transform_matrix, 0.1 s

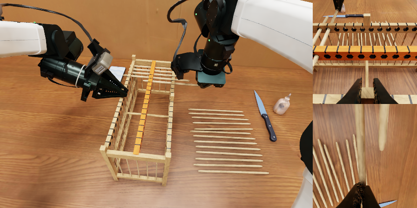R 416 -148 174, 29 -3 -96, 96 -3 29, 5. L 351 79 187, -3 -91 -41, -100 4 0, 12. Camera 23 -31 523, 66 3 -75, 7 -100 2
right matrix: 0.041 0.957 0.287 0.416 0.999 -0.033 -0.032 -0.148 -0.022 0.288 -0.957 0.174; gripper: 0.005
left matrix: -0.015 -0.999 -0.034 0.351 -0.407 0.037 -0.913 0.079 0.913 0.000 -0.407 0.187; gripper: 0.012

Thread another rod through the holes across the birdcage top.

right matrix: 0.038 0.957 0.289 0.416 0.999 -0.032 -0.026 -0.126 -0.016 0.290 -0.957 0.175; gripper: 0.000
left matrix: -0.002 -0.999 -0.048 0.352 -0.420 0.044 -0.906 0.080 0.908 0.018 -0.420 0.180; gripper: 0.000
